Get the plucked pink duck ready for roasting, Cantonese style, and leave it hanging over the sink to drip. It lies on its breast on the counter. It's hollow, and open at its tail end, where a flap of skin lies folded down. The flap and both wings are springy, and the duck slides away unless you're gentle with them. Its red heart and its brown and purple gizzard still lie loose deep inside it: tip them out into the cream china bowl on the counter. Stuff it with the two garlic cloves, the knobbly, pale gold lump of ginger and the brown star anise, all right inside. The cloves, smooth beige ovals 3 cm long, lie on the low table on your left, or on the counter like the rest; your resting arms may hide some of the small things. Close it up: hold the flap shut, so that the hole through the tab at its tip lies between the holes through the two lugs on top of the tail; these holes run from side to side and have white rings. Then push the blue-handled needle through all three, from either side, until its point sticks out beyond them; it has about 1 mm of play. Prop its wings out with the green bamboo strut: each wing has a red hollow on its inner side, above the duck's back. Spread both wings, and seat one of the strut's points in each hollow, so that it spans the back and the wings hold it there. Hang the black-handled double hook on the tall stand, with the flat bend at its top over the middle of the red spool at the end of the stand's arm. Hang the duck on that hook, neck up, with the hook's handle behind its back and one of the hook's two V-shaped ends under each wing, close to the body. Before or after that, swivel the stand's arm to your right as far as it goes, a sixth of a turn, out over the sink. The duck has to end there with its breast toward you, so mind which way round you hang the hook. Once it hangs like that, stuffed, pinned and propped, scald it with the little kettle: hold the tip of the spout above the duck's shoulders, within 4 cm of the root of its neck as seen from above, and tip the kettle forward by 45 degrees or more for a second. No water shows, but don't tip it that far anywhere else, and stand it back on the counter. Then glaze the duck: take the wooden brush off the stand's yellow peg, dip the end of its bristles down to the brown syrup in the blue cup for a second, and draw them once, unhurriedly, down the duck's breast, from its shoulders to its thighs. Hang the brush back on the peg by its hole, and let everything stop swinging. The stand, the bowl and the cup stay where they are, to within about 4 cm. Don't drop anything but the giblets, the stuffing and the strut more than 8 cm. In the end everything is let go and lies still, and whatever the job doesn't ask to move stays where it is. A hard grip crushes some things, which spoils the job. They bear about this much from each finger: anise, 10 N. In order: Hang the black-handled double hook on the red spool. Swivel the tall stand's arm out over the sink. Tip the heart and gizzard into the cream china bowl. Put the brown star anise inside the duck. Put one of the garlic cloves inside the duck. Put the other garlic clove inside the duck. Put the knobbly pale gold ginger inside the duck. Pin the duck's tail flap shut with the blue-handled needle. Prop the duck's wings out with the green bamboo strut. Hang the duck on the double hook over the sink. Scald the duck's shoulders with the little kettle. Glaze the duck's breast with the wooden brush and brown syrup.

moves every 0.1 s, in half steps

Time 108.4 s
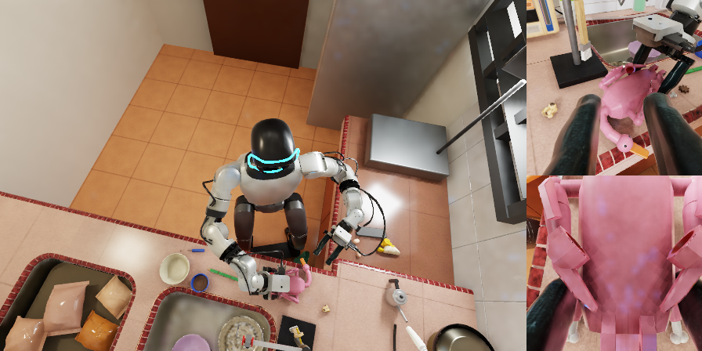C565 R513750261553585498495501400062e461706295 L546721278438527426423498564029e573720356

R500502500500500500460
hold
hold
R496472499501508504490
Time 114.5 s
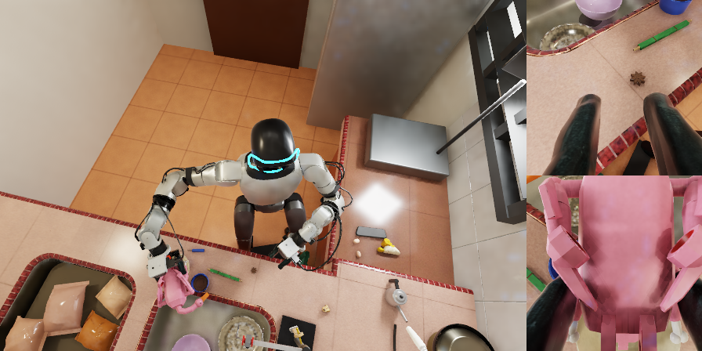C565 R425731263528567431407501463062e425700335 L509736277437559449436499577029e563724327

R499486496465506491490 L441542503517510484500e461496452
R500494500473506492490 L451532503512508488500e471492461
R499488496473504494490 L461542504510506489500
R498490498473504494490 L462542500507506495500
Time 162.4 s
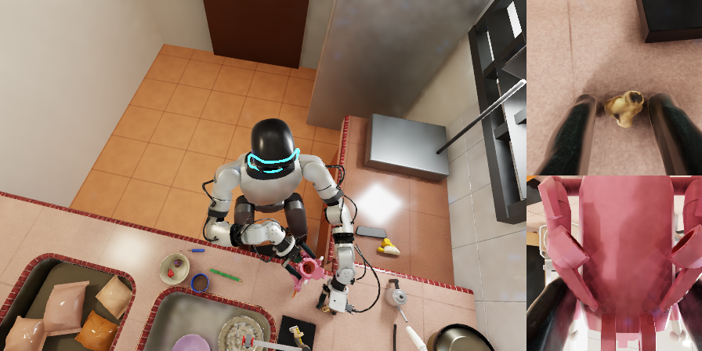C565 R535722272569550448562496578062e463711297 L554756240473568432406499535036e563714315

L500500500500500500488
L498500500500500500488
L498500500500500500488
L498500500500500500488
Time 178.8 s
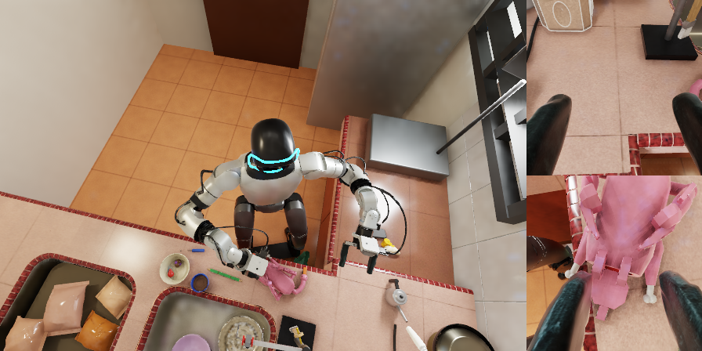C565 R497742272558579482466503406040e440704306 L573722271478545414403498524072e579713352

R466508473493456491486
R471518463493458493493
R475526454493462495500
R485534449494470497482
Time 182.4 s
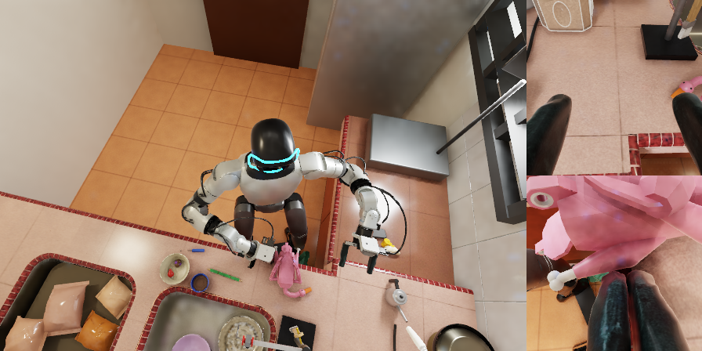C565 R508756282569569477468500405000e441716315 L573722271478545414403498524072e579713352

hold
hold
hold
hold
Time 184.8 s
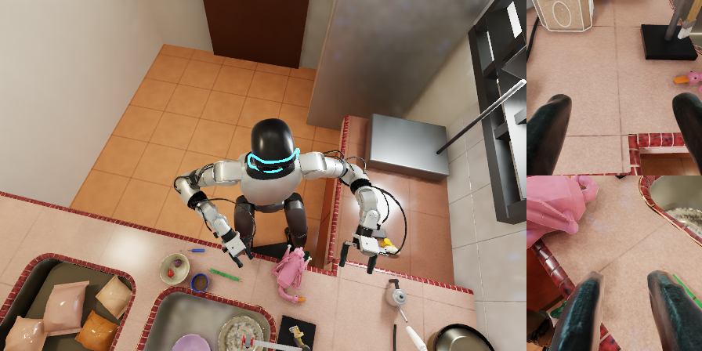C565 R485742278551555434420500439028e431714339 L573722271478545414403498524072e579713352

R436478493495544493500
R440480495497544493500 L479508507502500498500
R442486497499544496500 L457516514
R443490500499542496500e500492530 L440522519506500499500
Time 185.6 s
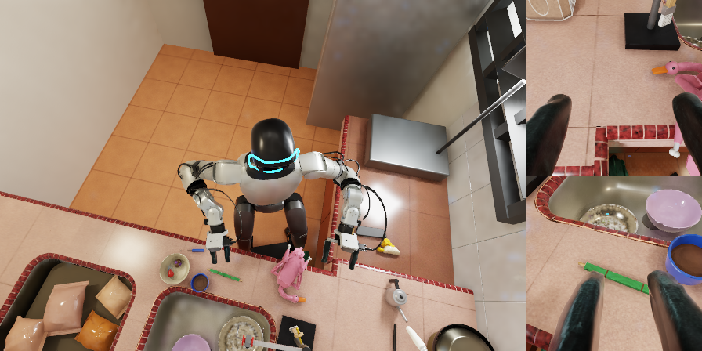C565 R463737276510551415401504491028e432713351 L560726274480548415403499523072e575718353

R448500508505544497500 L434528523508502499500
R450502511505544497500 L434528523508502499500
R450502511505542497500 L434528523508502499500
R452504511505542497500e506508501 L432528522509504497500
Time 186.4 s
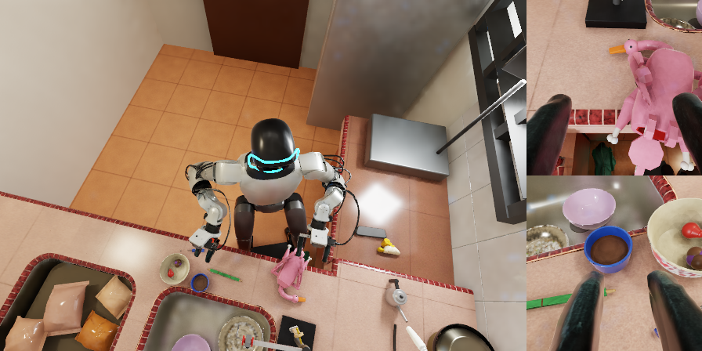C565 R445736280464554424413510548028e438720352 L539734281483554418402500521072e566727349

R471522520505542497500 L438530521510506499500
R474524522503544496500 L443534518512506498500
R478526523503544496500 L445534518512506498500e483510489
R482528526501542496500 L461526514508506499500e499500496
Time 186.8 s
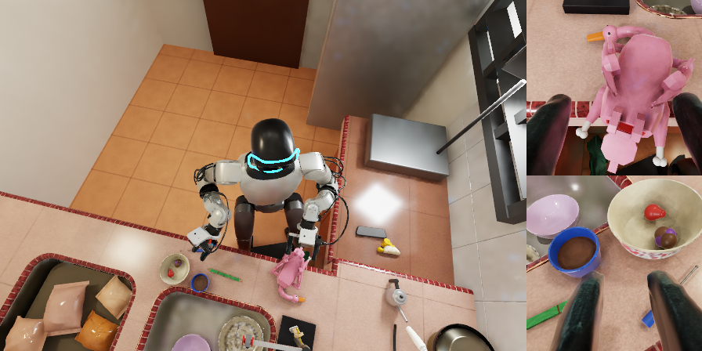C565 R441740283447556436430513570028e444726352 L531739283483559421402501522072e562730347

R484528526500542498500 L474516512506504501500
R486526524500538498500 L485506506
R491522519500532500500 L489506506
R493520517502526500500e550520501 L487504506504504503500
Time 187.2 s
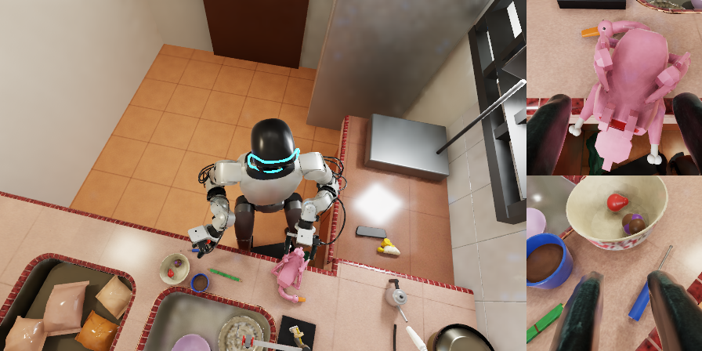C565 R438744287435558450449516585028e452730351 L530740283484560421402501521072e562730347

R499512510502514500500e546516503 L487504506
R497510510502512502500 L489504504e510494501
R495508507501512504500 L495502503e512492502
R499512510500516500500
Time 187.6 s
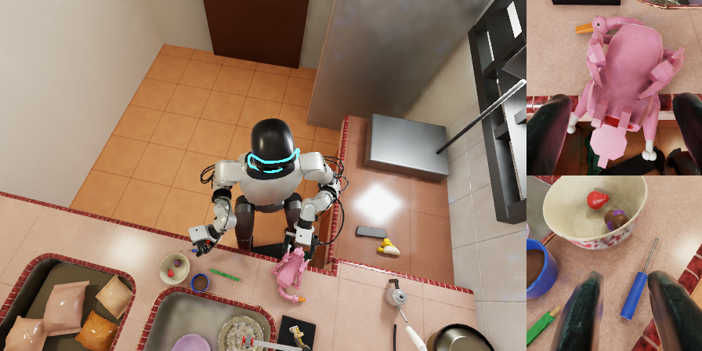C565 R437746289430558458459516590028e459733351 L529740284482561423403500523072e563729347

R501512510500516500500e547510499
R503510507500512500500e549508499
R502504502
R500498498501496504500
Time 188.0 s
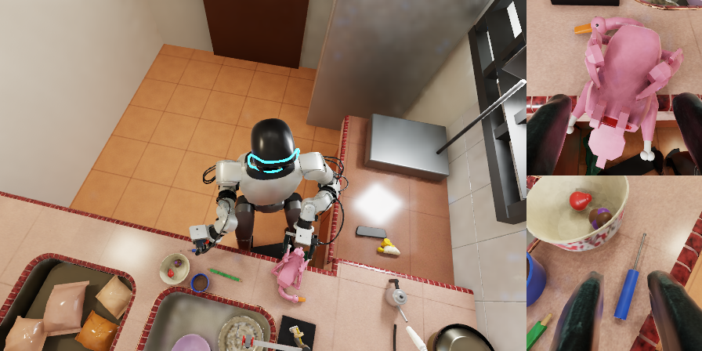C565 R436747290427559464468517593028e465734351 L529740284482560422403500523072e563729347

R507500497502494502500
R509502497502494502500
R510502498502494500500
R509500497
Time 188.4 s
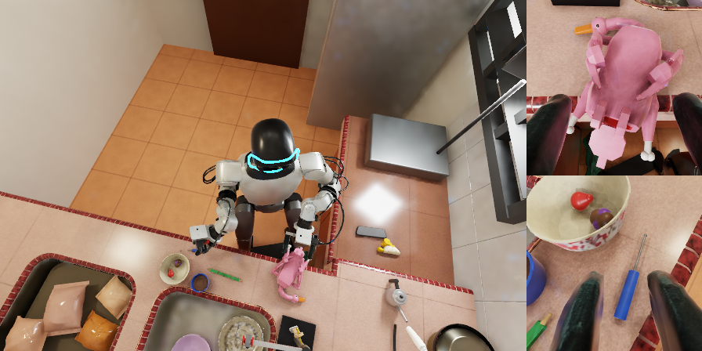C565 R436747290427558463466517593028e465734351 L529740284482560422403500523072e563729346

R504500499
hold
hold
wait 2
R500512500502504500500 L502504500507512497500
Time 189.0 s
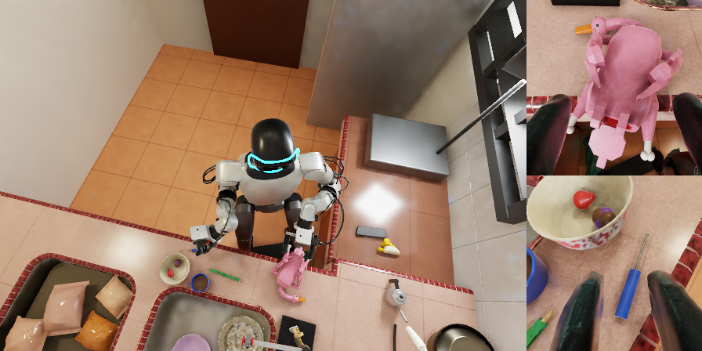C565 R437747290428558463466516592028e465734351 L529740284481561423403500524072e564729346

R498524500502510498500 L504508501513524496500
R496532497502514498500 L508512503519530493500
R494520497500510498500e516504490 L506510503514520498500e527476484
R494520497502510498500e516502490 L506508503514520498500
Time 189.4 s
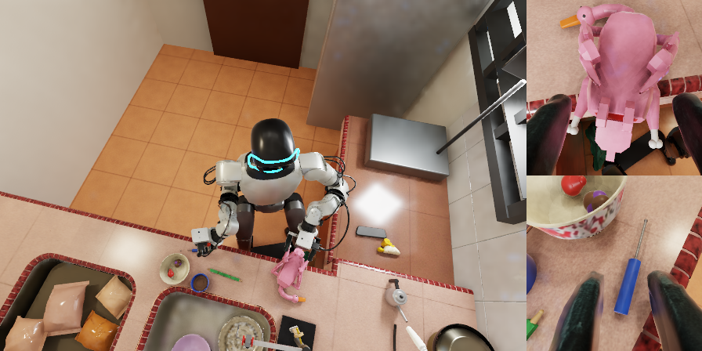C565 R437752289427561468471515594028e467734350 L530742284472568432408501539072e569724342

R492522499502512498495 L504514499517524496500
R492528497502512498495 L505518493519528493500
R494518499502510500500 L500530486515518496500
R496508499 L495538479509506497500e503492482
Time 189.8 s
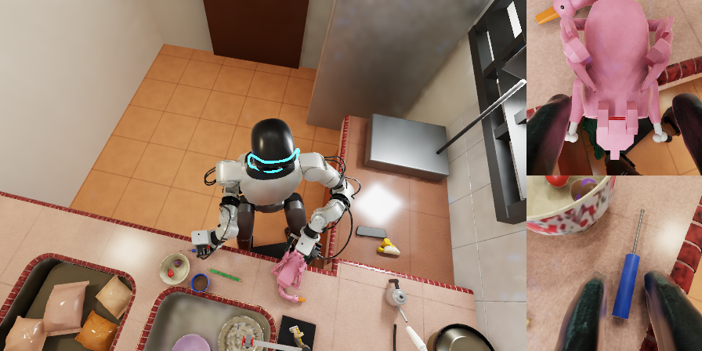C565 R436756289426562473476514596024e469735348 L529745283465574443414499551072e572721337

L492538473e496500487
L489534468
R500502500500502500477 L493522477
R498502500500502500477 L502508486
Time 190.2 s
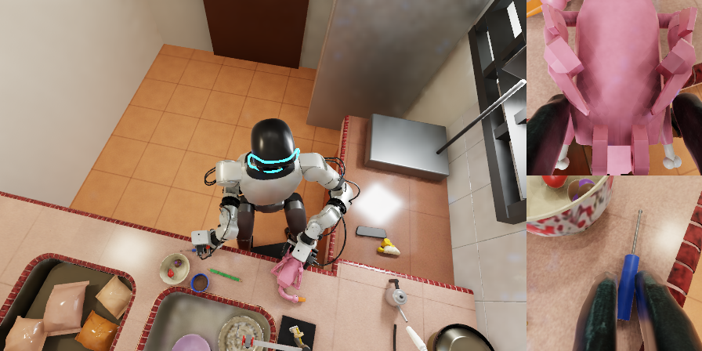C565 R436756289426562474477514596009e469735348 L527751280465575444414498551072e571721335

R500500498498500500490 L503498492
R500500498498500500494 L503496492
R500500500500500500494 L503496492
R500500502500500500494 L503496492
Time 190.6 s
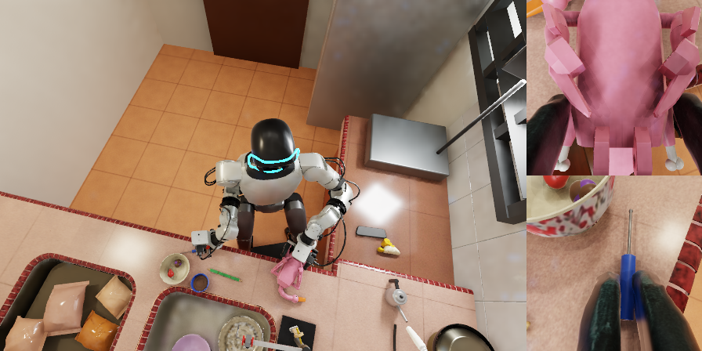C565 R436756289426562473477514596008e469735348 L527751280465575444414498551072e571721335

L503496494498500500460
L503496496498500500460
L500498498498500500460
L500498498498500500460
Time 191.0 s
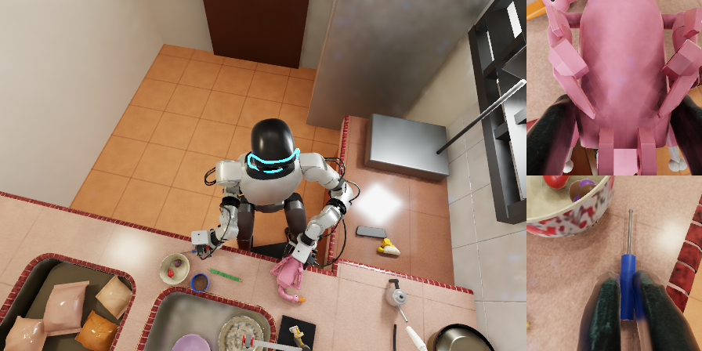C565 R436756289426562473477514596007e469735348 L527751279465575444414499551062e571721335

L500498498498500500460
hold
hold
R500470502499494504494 L497492493500502500490
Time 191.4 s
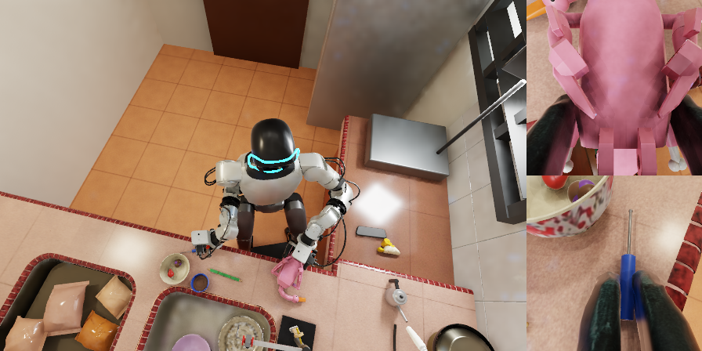C565 R436755289426561473477514596007e469735348 L527751279466575444414499552062e570721335

R499440504497488508494 L492486489502506498490
R501418504495484509494 L488484486506508499490
R504442501495488505494 L489490492506506499490
R511454494499478506494e510500498 L490494488504508499490
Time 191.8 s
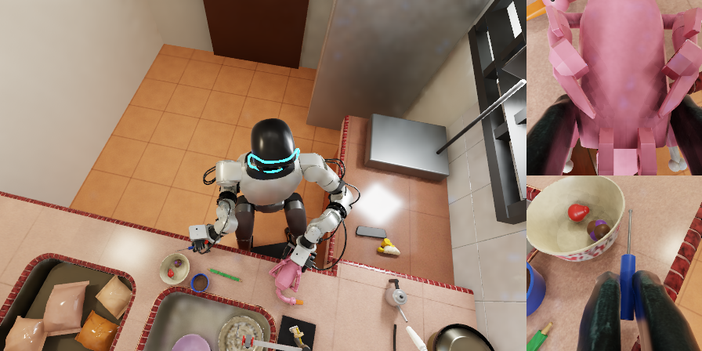C565 R435744290425557466469515594007e466734349 L526749277464577447417500555062e570720330

R516456488501468506494e508502499 L485492482504510499490
R519458483501458506494 L481498475500512500490
R521466479501454506494 L483510479500512502490e503484482
R526476478503452505494 L487516478495510503490e505488491
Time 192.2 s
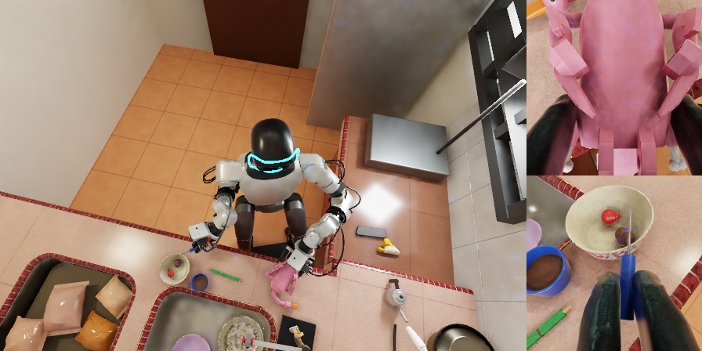C565 R438738288431555452450512586007e465734349 L523749274461577450420499560062e569718326

R528480478504452503494 L485514476493510505490
R530482478504454503494e427482503 L487506482493506505490
R529484480504454501494 L494500487
R531484482502456498494 L499498494498500500514
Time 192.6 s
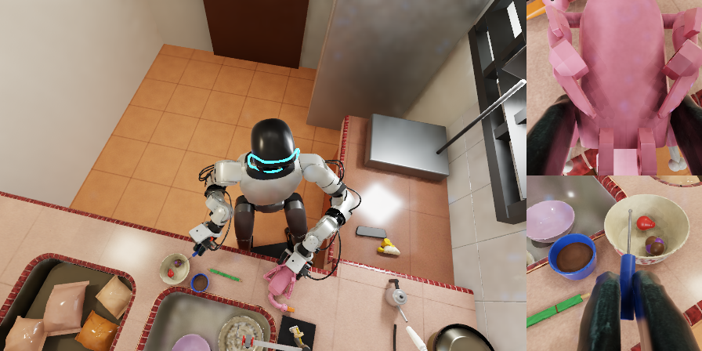C565 R442735284444553436428506569007e453731350 L522751272458575449423499563062e569717326

R535488485503456496494 L501498496500500500511
R535488485501456494494 L501498496500500500509
R536490487501458494494
R534488489501458494494 L514480514
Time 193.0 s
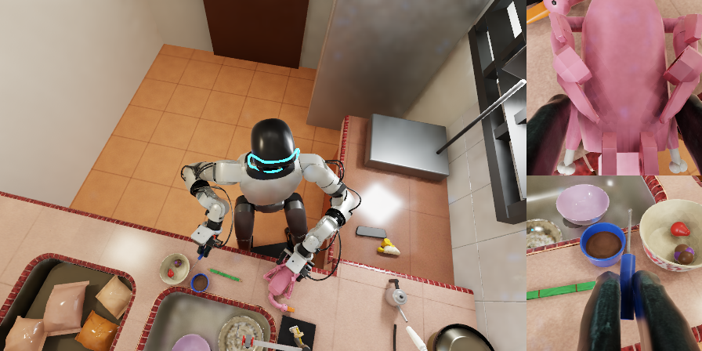C565 R447733282463555425411503546007e434716351 L522751271457574449423499563071e569717325

R532486489499458496494 L526458530
R530486490499462496494 L532442545493502507500
R524484489496466499494e481452505 L534444554486502514500
R518484490496472501494e485460504 L526450544483502516500
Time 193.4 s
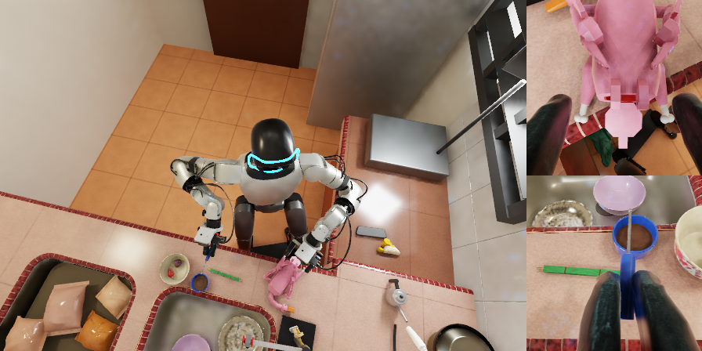C565 R453733282486558420402503520007e427704352 L529743279456572446422499563071e576713334

R518486490496468501494 L507460519486502512500
R520488491496464501494 L495476503493502507500
R521492493497460504494 L498494500
R520492491497458506494
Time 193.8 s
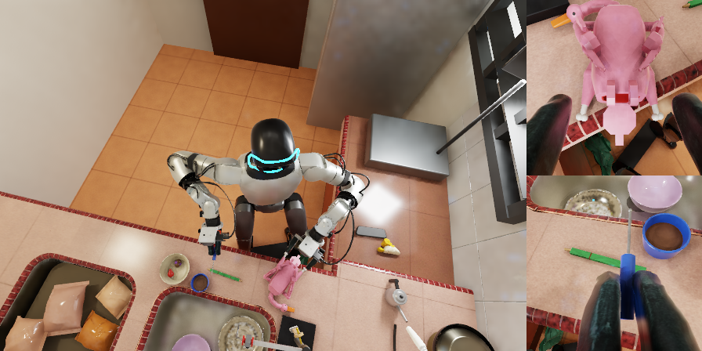C565 R458734283506560420400505497007e426698353 L529739280453567443423500564071e578712338

R520494491497458508494
R517494492497458508494 L504502503
R519496495497458508494 L504502503
R517496494497458506494
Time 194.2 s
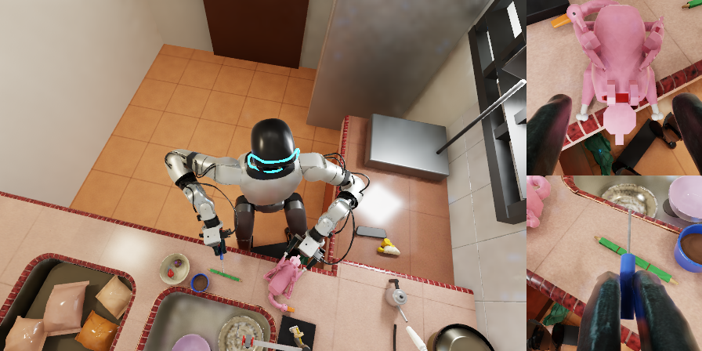C565 R464734284527560425405504469007e425694352 L529739280452567443423499564071e578712338

R515498494497462506494
R511496494499468506494
R507496493499472506494
R507494491497476506494
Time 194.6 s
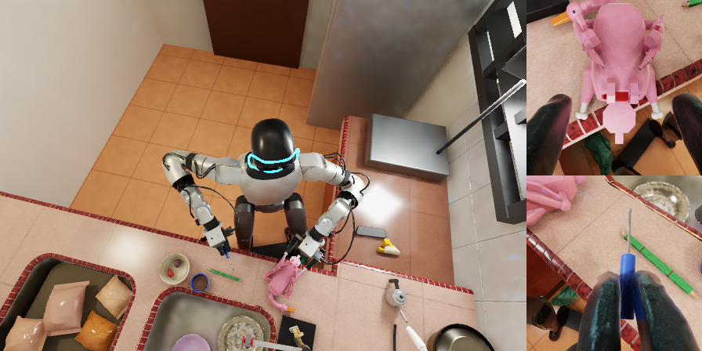C565 R467735285540562433413504452007e424692350 L529739280453567443423499563071e578712338

R506494489495478505494
R508494489495476503494
R503496490495482503494e497482479
R498492488495490503494e498484486
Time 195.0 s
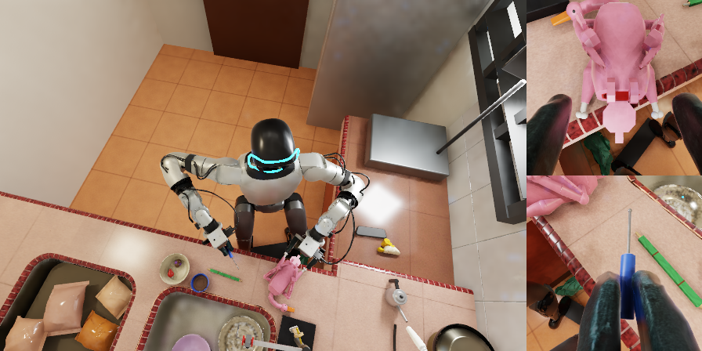C565 R470736285549563440421503439007e424691347 L529739280453567443423499563071e578712338

R496490487
R494490485
R492490487
R492490487
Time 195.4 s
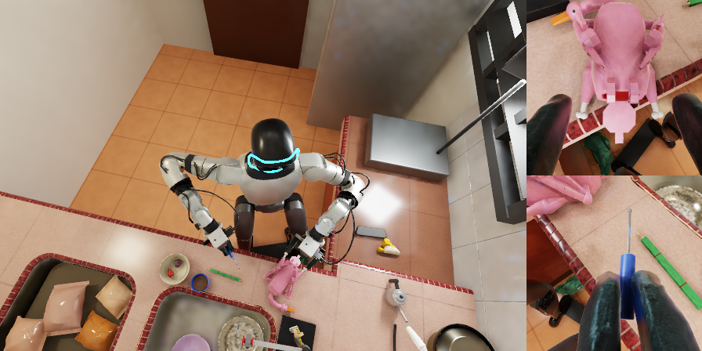C565 R470735285550563440422502438007e424690346 L529739280453567443423499563071e578712338

R492490487
R494492489
R497494491
R499496496
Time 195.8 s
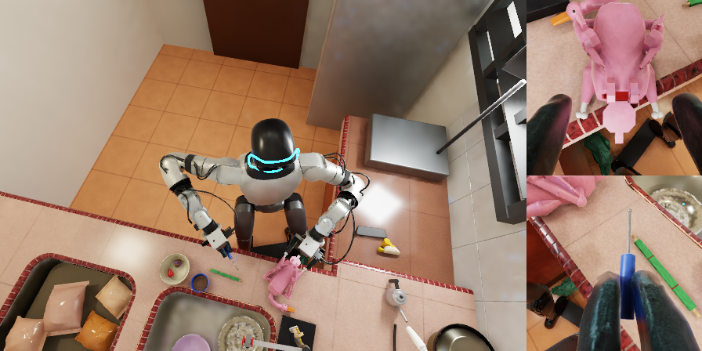C565 R469735284549563439422500438007e424689346 L529739280453567443423499563071e578712338

R500498498
R500498498
hold
hold
L513518518491500507464
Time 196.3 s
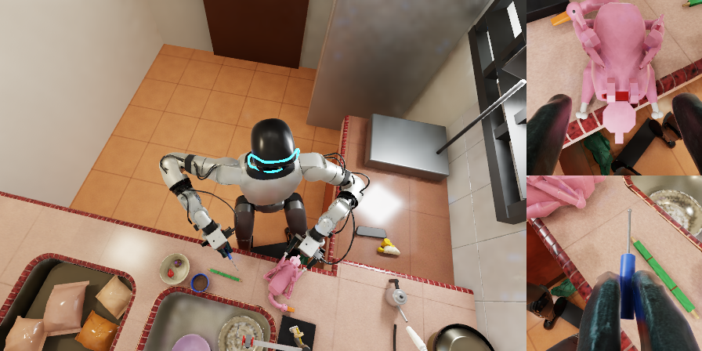C565 R469734283549562439422500438007e424689346 L530740281452567443423498563065e578712341

L527534536482500513464
L528526530474500512478
L519514519466504513488
L523528522468502513492
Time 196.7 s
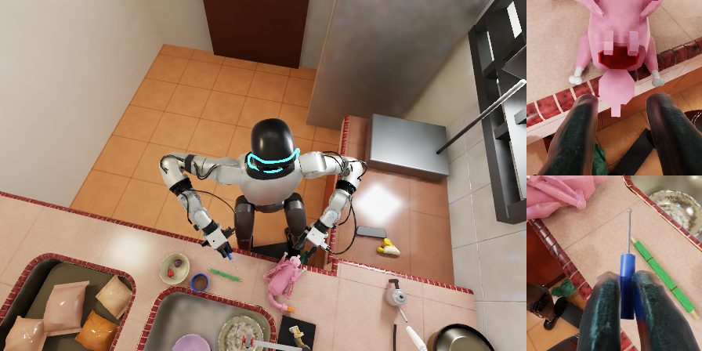C565 R469734283549562439421500438007e424689346 L534747288448558438422496562033e578712356

L524534526474502510500
L512546514481504507492
L501562508489504504492
L497562510495504503495
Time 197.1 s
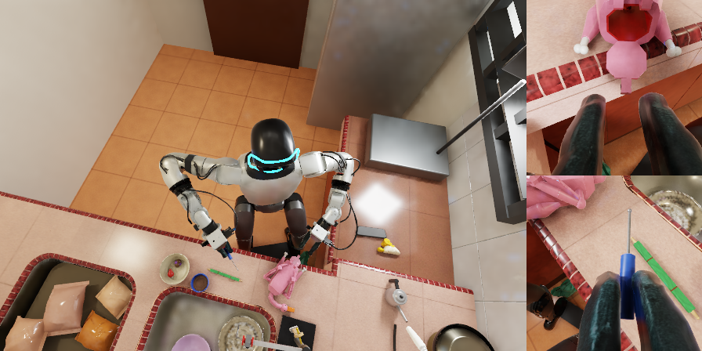C565 R469734283549562439421500438007e424689346 L539757290446547430421499561023e573717363

L495566509500504500477
L491574507500504500477
L489566506502504500491
L480538499
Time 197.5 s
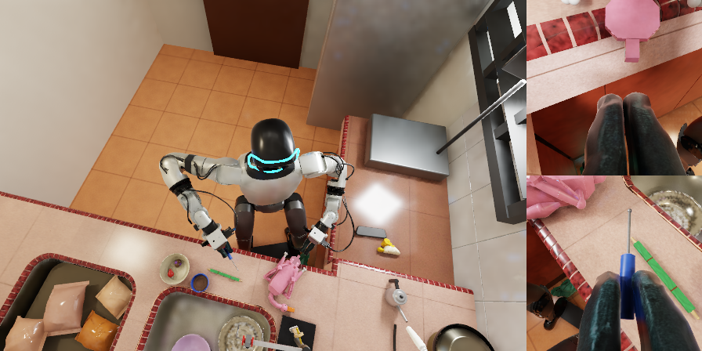C565 R469734283549562439422500438007e424689346 L539767290446547430421500561000e569722361

Re501488496 L472512486
Re501486496 L463502478
L463502478
L470488487
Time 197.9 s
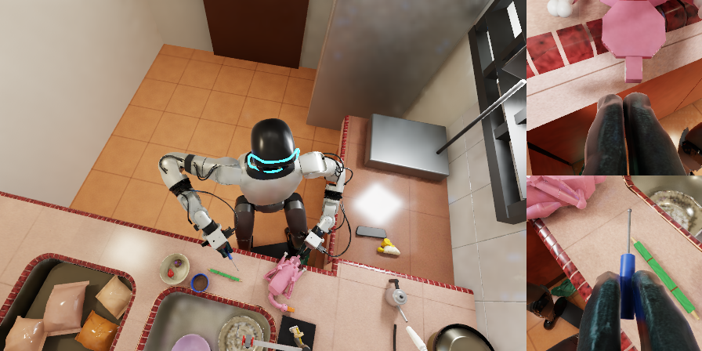C565 R469734283549562439422500438007e424688345 L535767285445547431422500562000e568724358

L478476499
R523504507507496493494 L483466504
R546506515514490486494 L487464504
R564508522519484481494 L488458500
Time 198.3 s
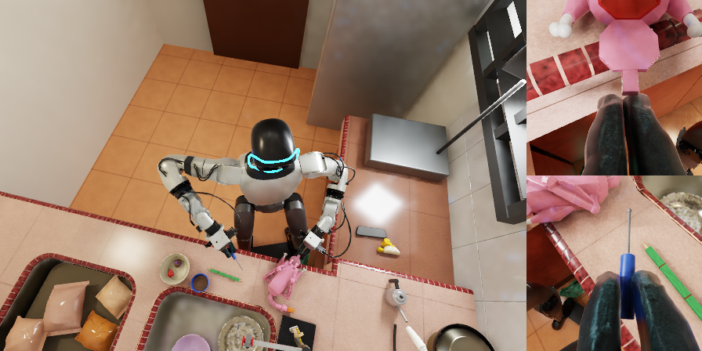C565 R474734284554562443424506435007e423688342 L534763285445548432422501563000e570723358

R565512526521484479494 L486458500
R565514528523486481494 L484460498
R562518530525486481494 L484462498
R562520533527484484494 L483464493
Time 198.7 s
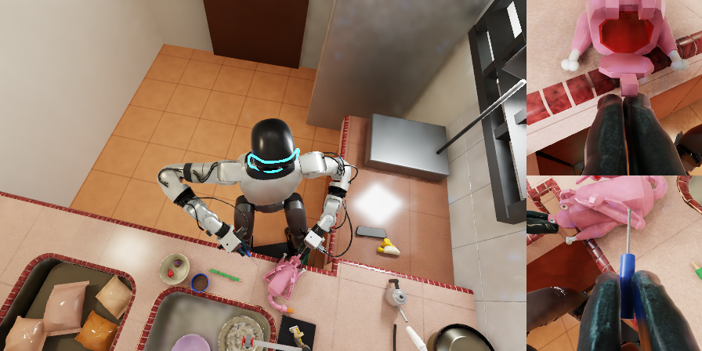C565 R487734286567558454433521429007e424691334 L533756285445548431422500563000e572721358

R561524537529484484494 L479464489
R559524535528484486494 L476470484
R558524533526484486494 L474476482
R553526526522486491494 L474486482
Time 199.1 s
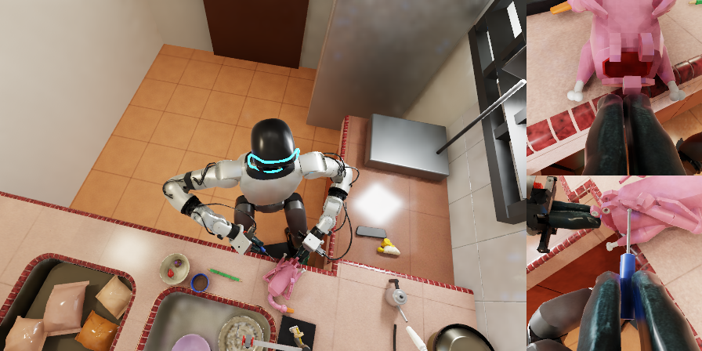C565 R498736290578555469443538427007e426701329 L531752281445547431422501562000e572721355

R546528519515490494494 L474492486e489516482
R528522514510494499494 L479498495
R521522509506498501494 L482498495
R520520503 L485496492
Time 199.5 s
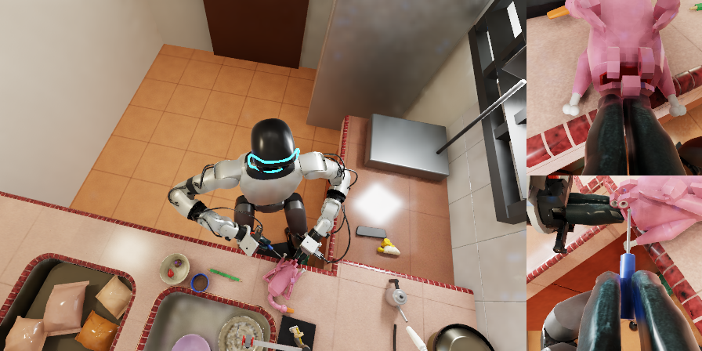C565 R504739292580555474446544428007e429707325 L529752279445548431422499562000e571722352

R522518501 L483494491
R512512502 L486498496
R510510501 L488500500
R510508501 L490500502
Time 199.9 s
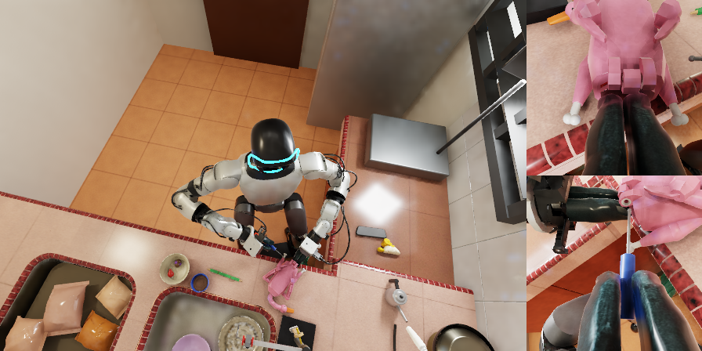C565 R507742292580555474446545429007e432711324 L528751278445547431422499562000e571723351

R514510500 L490500502
R514510502 L490500502
R514510500 L490500502
R510508501 L491498503
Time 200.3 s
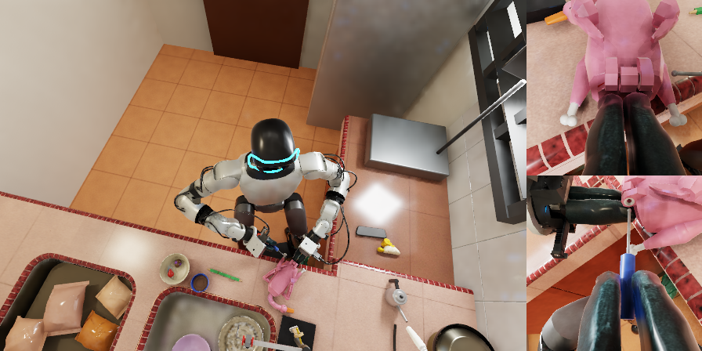C565 R509743292580555475446545429007e434713323 L527751278445547432422499563000e570723351

R506504501 L493498503
L496498501
hold
hold
hold
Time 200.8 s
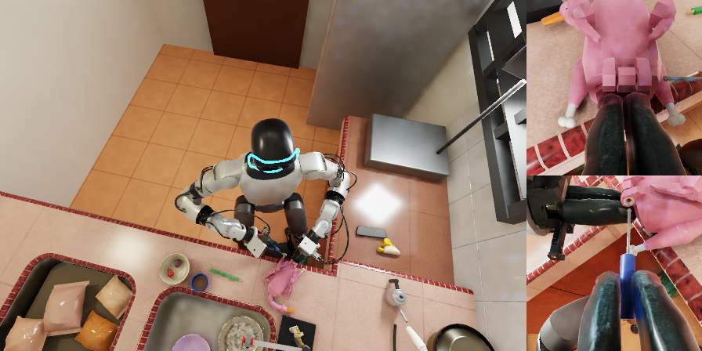C565 R510744292579555474446544428007e434714323 L527751278444547432422499563000e570723351

R505498497498496500494
R507498493498494500494
R507500495
hold
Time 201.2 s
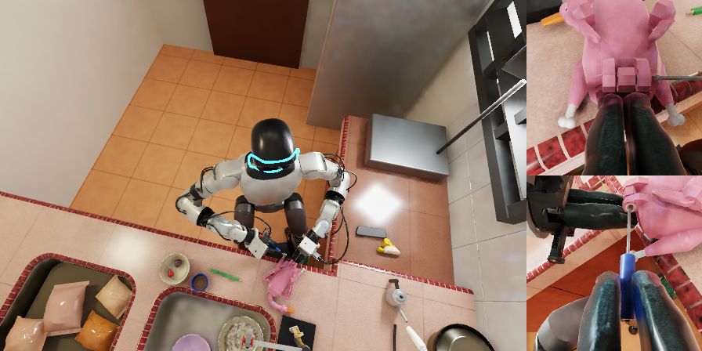C565 R511744291580555476448544427007e435714321 L527751278444547432422499563000e570723351

R502502498
R507500495
R509500493
R509500493
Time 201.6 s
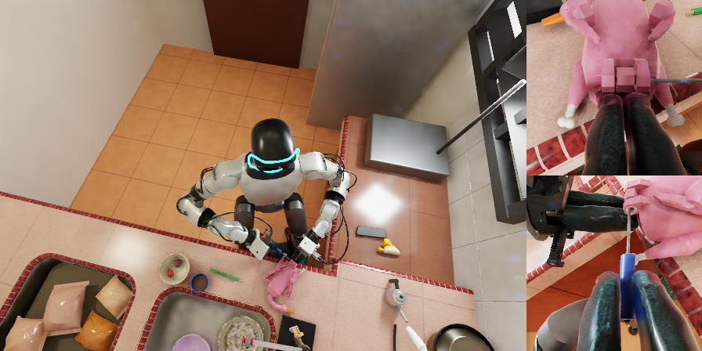C565 R512744290580555476448543426007e436715320 L527751278444547432422499563000e570723351

R507500493
R509500493
R509500493
R509498493
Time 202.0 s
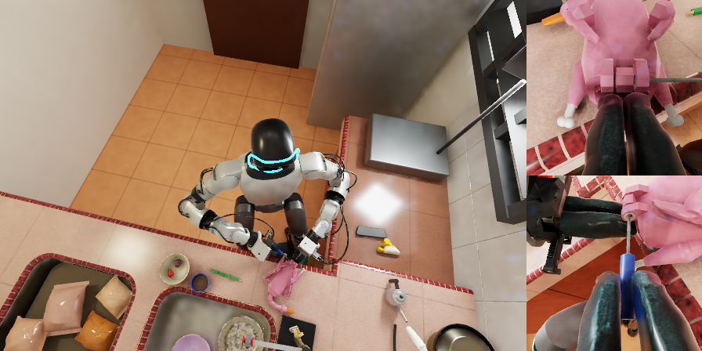C565 R513744289580555476448543426007e437716319 L527751278444547432422499563000e570723351

R505498497
hold
hold
hold
R504498499
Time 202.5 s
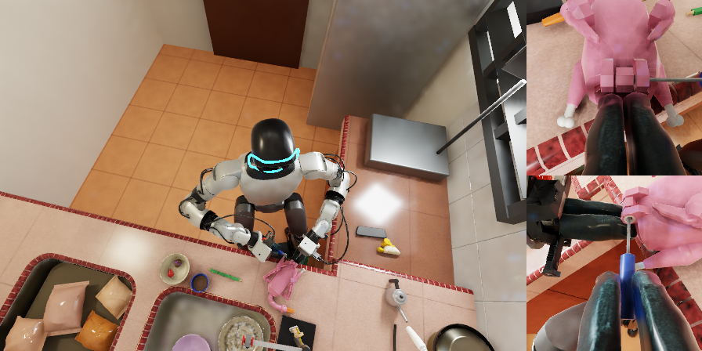C565 R514744288580555476448543426007e438716318 L527751278444547432422499563000e570723351

R506498499
R511498496
R513498492
R516500490
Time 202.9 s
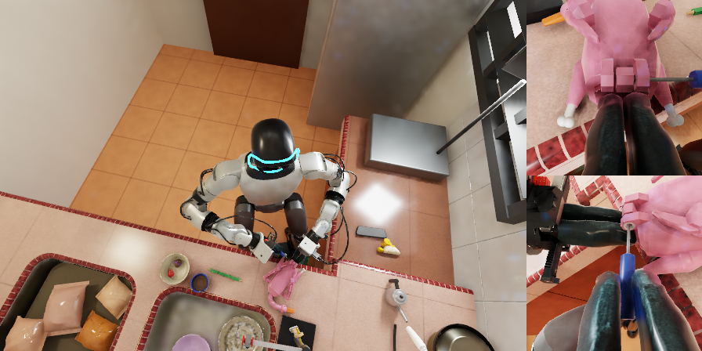C565 R515744287580555476448543426007e439716317 L527751278444547432422499563000e570723351

R516500490
R516500490
R516498490
R515498492
